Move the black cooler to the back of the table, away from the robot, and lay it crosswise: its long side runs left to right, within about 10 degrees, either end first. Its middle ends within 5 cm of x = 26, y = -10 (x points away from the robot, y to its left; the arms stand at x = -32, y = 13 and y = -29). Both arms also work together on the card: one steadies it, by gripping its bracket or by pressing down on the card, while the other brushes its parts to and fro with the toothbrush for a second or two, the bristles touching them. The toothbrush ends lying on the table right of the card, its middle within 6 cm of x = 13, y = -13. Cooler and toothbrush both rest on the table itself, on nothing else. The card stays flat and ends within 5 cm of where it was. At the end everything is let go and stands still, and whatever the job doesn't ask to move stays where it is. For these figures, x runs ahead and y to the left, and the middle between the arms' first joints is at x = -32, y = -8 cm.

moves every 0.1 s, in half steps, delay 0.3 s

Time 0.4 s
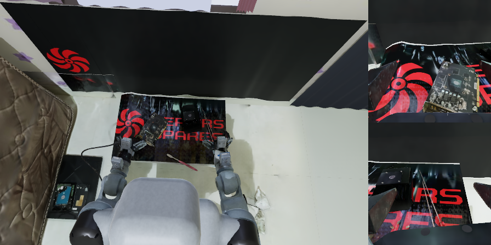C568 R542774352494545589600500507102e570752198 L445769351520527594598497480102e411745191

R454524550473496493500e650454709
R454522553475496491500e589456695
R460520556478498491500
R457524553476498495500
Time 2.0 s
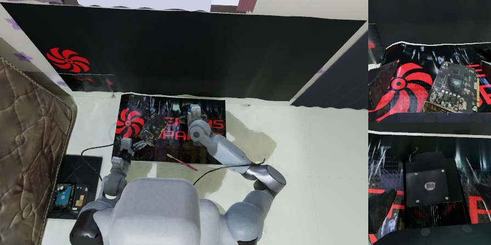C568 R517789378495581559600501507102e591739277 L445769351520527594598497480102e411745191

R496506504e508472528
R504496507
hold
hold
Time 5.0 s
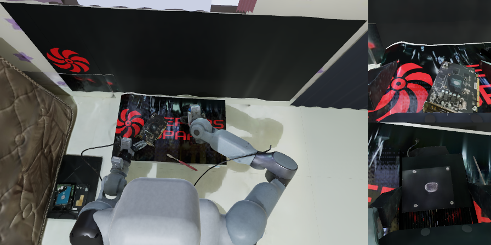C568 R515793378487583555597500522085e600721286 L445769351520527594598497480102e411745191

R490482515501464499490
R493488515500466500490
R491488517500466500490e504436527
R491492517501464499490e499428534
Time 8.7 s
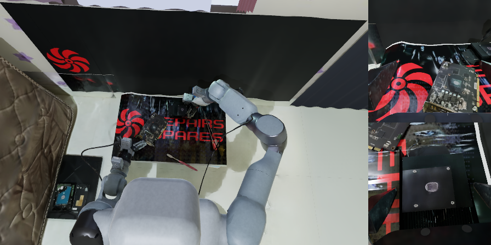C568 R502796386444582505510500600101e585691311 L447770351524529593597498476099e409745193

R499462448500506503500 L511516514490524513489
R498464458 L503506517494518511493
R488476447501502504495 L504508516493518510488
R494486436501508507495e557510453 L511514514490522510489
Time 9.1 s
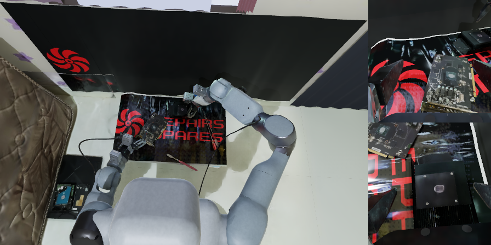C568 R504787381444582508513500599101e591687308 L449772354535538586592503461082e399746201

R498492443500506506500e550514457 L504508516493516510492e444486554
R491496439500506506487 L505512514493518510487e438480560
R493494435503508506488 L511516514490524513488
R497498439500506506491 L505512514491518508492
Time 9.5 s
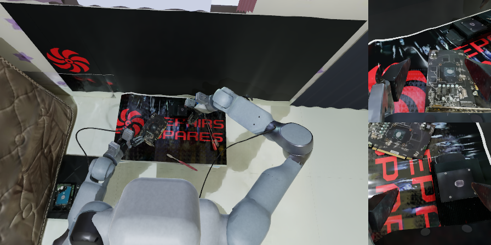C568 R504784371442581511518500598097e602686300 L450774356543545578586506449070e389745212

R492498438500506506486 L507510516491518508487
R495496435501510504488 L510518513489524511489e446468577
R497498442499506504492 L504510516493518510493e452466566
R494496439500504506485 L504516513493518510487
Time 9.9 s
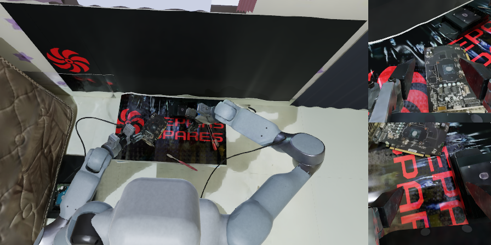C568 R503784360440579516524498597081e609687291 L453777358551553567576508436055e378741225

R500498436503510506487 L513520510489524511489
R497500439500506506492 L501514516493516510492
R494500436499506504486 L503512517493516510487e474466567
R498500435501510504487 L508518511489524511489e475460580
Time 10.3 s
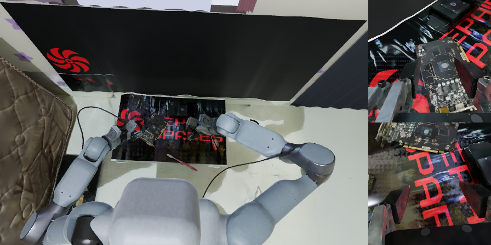C568 R504784348439577521531498595062e616688283 L455780360557562554564508423039e371735238

R498502438499506504491 L500512517493518510493
R497504436500506506486 L503514517493518510487
R500504436503510506488 L508520511490524513488
R498508438499506504492 L501512516493516510492
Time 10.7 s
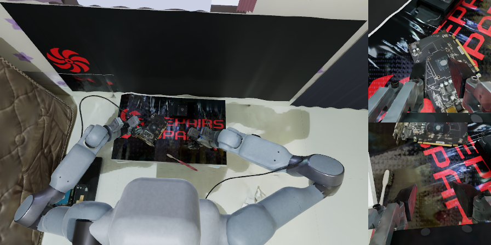C568 R504785336439575524536500593049e621689274 L457782363559568543553507415027e367730252

R495510443499506504500 L503514514491516508490e502480557
R499516448501508504500 L505518511490520510492e505478562
R498520441499506504500e510516462 L498514516493516510500
R498510466e505512476 L501508510497508506500
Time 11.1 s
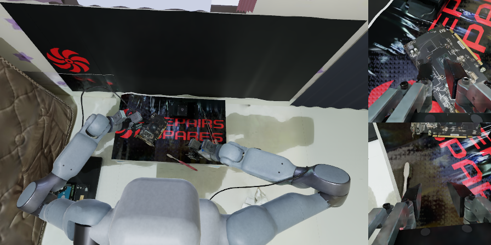C568 R504786326438573530542499591037e624690266 L459785364560575528538504408011e368728263

R497506480 L501510507499506504496
R499508484501502501500 L504512504496508504500
R500514477 L503510506496508504500
R500512480500502500500 L501508507497506503500
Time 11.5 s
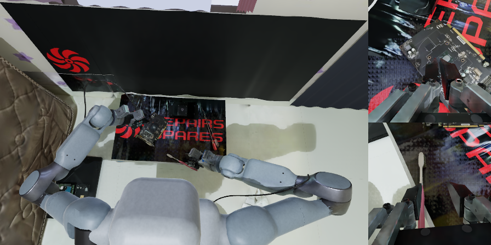C568 R504789318438572531544500590037e625692261 L459788366558579521530503405000e370726272

R500508486 L500508506497504503500
R500508486500502503500 L501508504497504503500e501486518
R502508487 L501506504499506501500e500486520
R503510486 L497506506
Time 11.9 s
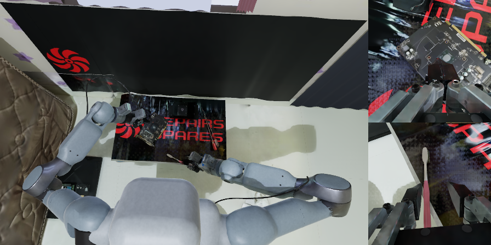C568 R504792314438572532546500589037e625693260 L460790366557581516526501403000e371725276

R502508490 L499506504497504503500
R500504494 L501504501
L501500504
hold
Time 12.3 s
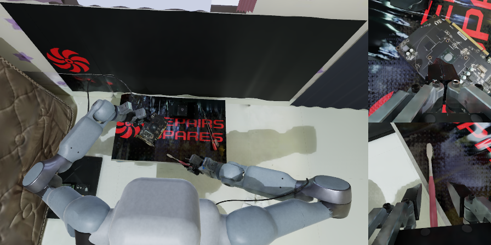C568 R504793311438571532546500589037e626694259 L460791367557582512522500402000e372724279

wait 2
R499510501500502500491
R496518501500504500491
R496522499500502500494
R499514499
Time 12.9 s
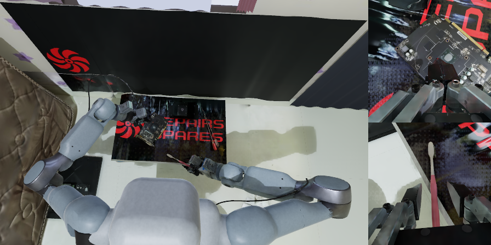C568 R504794312438571533547500588034e625694259 L460791367556582512522499402000e372724280

R501514501
R499514501
R500514500
R500514500
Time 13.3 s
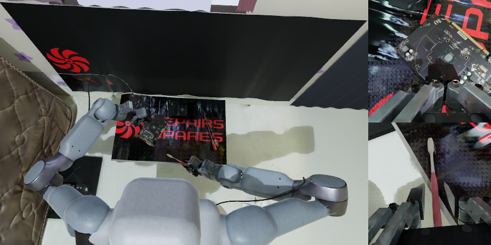C568 R504797311438571534548500588028e625696261 L460791367556582512522499402000e372724280

R501514501
R501510501500500500472
R500504500500500500472
R500502500500500500483
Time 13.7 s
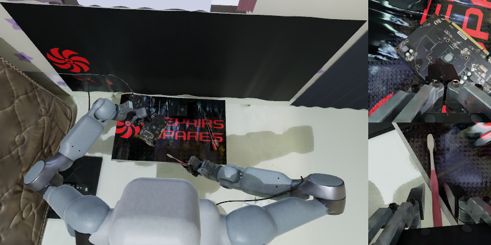C568 R504799311438571534548500588028e624697262 L460791367556582512522499402000e372724280

R500502500500500500490
R500502500500500500490
R500502500499500499490
hold
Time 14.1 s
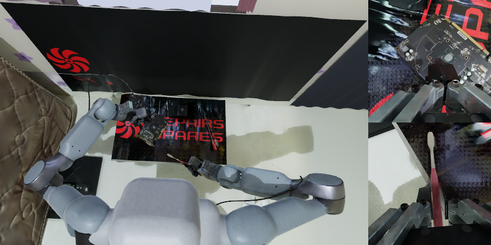C568 R504800311438571534548500588012e624697262 L460791367556582512522499402000e372724280

hold
hold
hold
R499470501 L500512500
R497440506 L500522500
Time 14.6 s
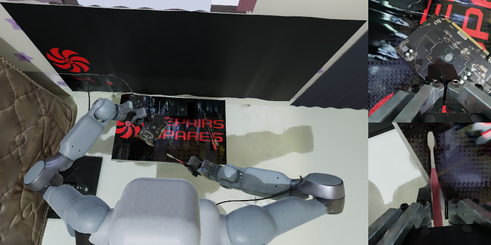C568 R504800311438571534548500588012e624696261 L460791367556582512522499402000e372724280

R490432510 L501526499
R476442524503502503490 L500524497
R464450538 L500520497
R461448546 L499520499
R458466552504502501490 L500516500
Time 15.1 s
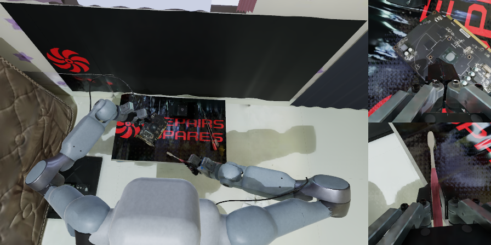C568 R503790313439572533549501587012e625694261 L461795367557582512521500402000e373725280

R452484557 L499514499
R452494560501502501490 L499514499
R457500564503504500490 L499514499
R457504564 L500512497
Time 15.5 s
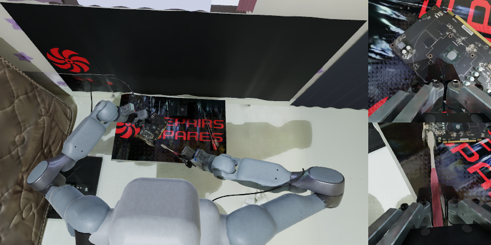C568 R494784322439571534550501587011e621696270 L461797368557582512521500402000e374726280

R460506556501502499490 L499510499e496492501
R475502541 L499508499e494492503
R484510529 L496504501
R487520524501502501490
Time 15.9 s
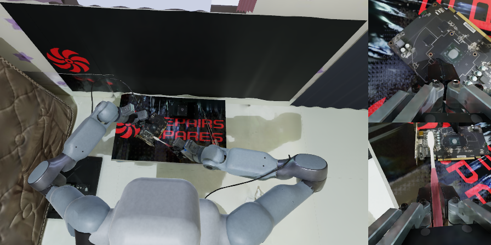C568 R484786333440572536551500586011e614701281 L461799367557581512521499402000e374726280

R488522520 L499502501
R490520515
R491516511
R494514508
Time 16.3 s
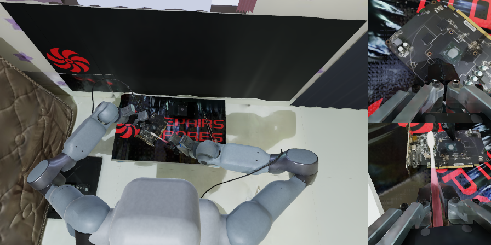C568 R481789338440571537552500585011e610704286 L461800367556582512521499402000e374726280

R494512508e490496515 L500502500
R493512507e488496517 L500504500
R493508510
R496508510
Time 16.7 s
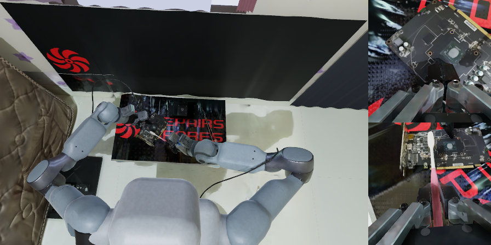C568 R480792339440571537552500585011e608706288 L461800367556582512522499402000e374726280

R497504506 Le496492501
Le496492501
L497502497
L497502497
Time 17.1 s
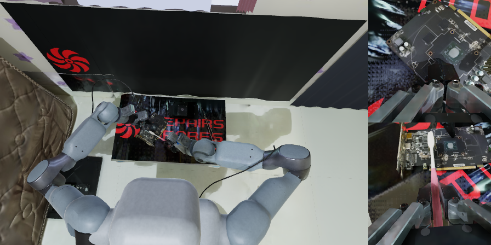C568 R479794341440571537552500585011e606705290 L461800368557581512522500402000e373725280

L497502497
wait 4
R499508501500502500490 L500504500
R497518500 L500506500
R499520499 L500506500
R500516500 L499506499
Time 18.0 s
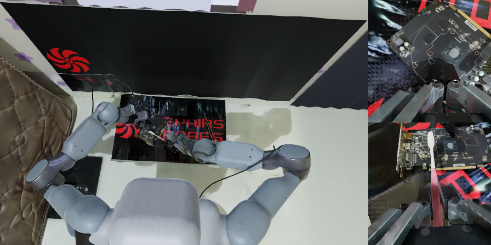C568 R479794341440571537553500585011e606706290 L461800368557582512522500402000e373725280

R483506514 L499506499
R463502525499500499490 L500506500
R456498532497500497490 L500506500
R460498536 L499506499
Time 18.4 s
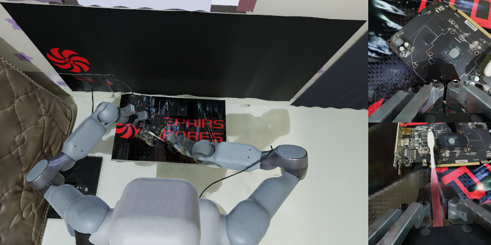C568 R477797341440571537553500585011e603708292 L461800368557581512521500402000e373725280

R497498514500502497490 L499506499
R534498489 L499506499
R548498475499500496490 L500506500
R544498468 L500506500
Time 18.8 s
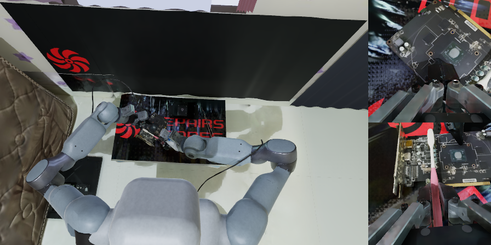C568 R470797346441572536553501585011e599709296 L461800368557581512521500402000e373725280

R506498492 L499506499e496490504
R470498515499500499490 L499506499e496488504
R453496529e454498545 L499506499
R458498535499500496490e454494545 L499506499
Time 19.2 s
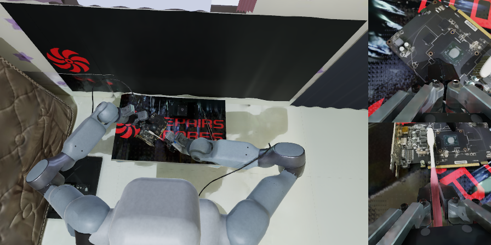C568 R477798342443574536553500585011e601707294 L461800368557581512522500402000e373724281

R498498513 L499506499
R534498489 L499506499
R549500472499502496490 L499506499
R542498465 L499506499
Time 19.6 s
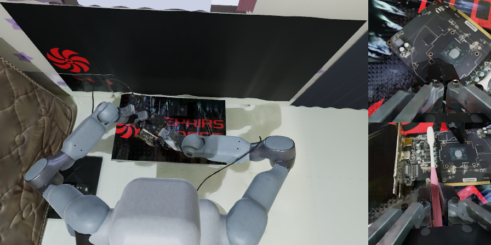C568 R470797346444575535553500585011e597707298 L461800368557581512521500402000e373723281

R506498492e501482507 L499506499
R470498518499500499490e468488533 L499506499
R454496530 L499506499
R460498536500500497490 L499506499
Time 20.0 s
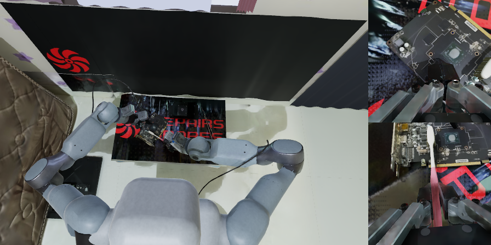C568 R477798341445576534554500584011e599705297 L461800368557581512521500402000e373723281

R497498514499500496490 L499506499
R534498489 L499506499e496490504
R547498474e533470485 L499506499e496488504
R536498471499500499490e526468489 L499506499
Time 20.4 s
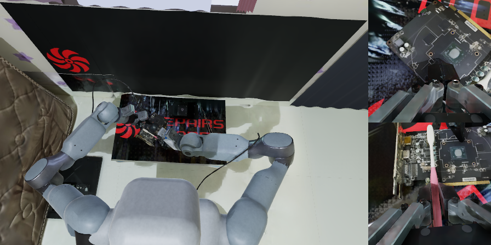C568 R470797346446578533553500585011e595704301 L461800368557581512521500402000e372723281

R527496479 L499506499
R513486490 L499506499
R501476499 L499506499
R499478501 L499506499
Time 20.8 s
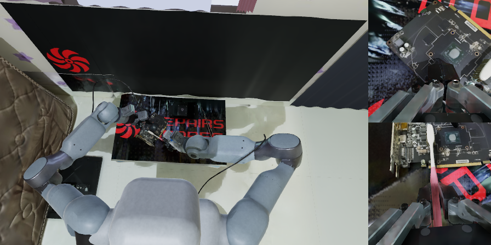C568 R478798341448579533553500585011e599700299 L461800368557581512521500402000e372722282

R499478504e498474510 L499506499
R500480503e497470511 L499506499
R500480503 L499506499
R499484499 L499506499
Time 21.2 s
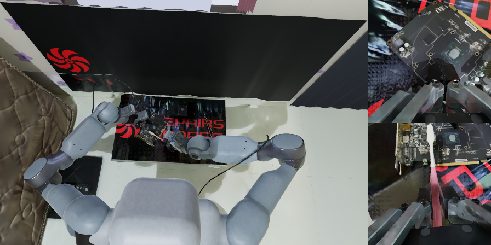C568 R479794341448579533554500584011e600698299 L461800368557581512521500402000e372722282

R501484499 L499506499
R501486501 L499506499
R500488503e497480506 L499506499e496490504
R500492503e496482507 L499506499e496490504
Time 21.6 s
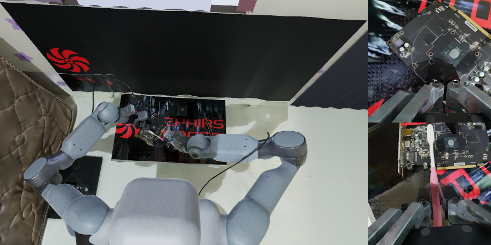C568 R479792340448579533553500585011e600694300 L461800368557581512521500402000e372721282

L499506499
L499506499
L499506499
L499506499
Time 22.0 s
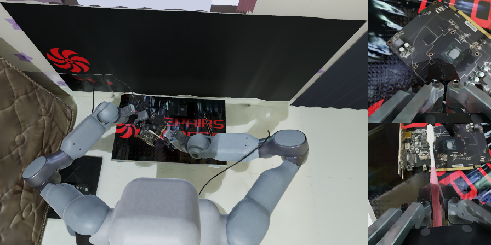C568 R479791341448579533553500585011e600691300 L461800368557581512521500402000e371720282

L499506499
L499506499
L499506499
L499506499
R527500513499488499490 L499494499
R553500526499476499490 L499482499
R569502542500480497490 L499476499
R566502539500480497490 L503462500
R567502538500476497490 L501454499
R569502542500478497490 L501452501
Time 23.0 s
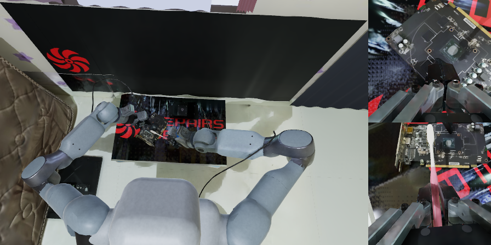C568 R486790344444579525541501591011e603686298 L459799367556582512522499402000e371719282

R569504542500480497490 L496452499503502497529
R570506541501478499490 L492450494503502497529
R567508538501480499490 L490454496504500499522
R559524535500482497490 L487452487501500499535
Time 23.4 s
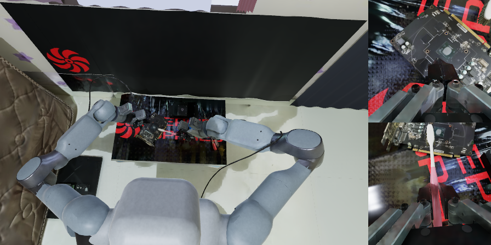C568 R497789349440579513523501597011e605681296 L458792365556582511522499402007e368716280

R546534528500484497490 L482452484501502499530
R531530517500490497490e494522506 L487462493503502497520
R518526507e500522500 L493468493503500497530e485472490
R504520504 L490470490501500499526e483470488
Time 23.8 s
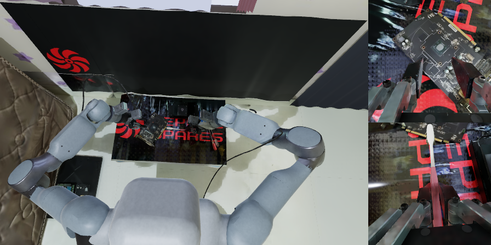C568 R508792355439579505508500600011e605680297 L453785362555582512522499402054e364712277

R504518501 L487472493503502500517
R503516500 L494476491
R501512501 L496480493501502499519
R501510501 L499480496501502499518
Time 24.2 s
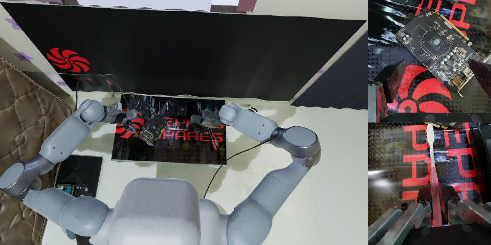C568 R510797356440580504506500600011e604683298 L450780360556582512522499403083e361707274

R503510500 L499480496501500499512
R503510500 L497480497
R501512499 L497482497
R501510499 L501486499
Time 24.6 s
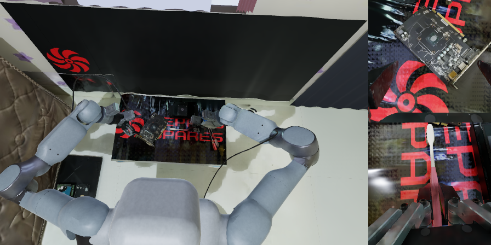C568 R510798356440580504507500600011e603684299 L448778358555582512522499402101e360705272

R503508497499500499520 L506490500
R503506497499500499520 L507492502e497490503
R503506497499500499516 L507492502e497490503
R503506497 L504490504
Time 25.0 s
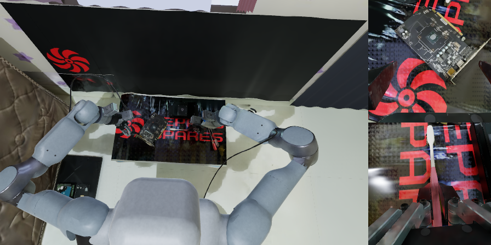C568 R510799357440580504506500600014e603684299 L447777358555582512523500403101e359703271

R503504497 L504494501
R503504497 L503496500
hold
hold
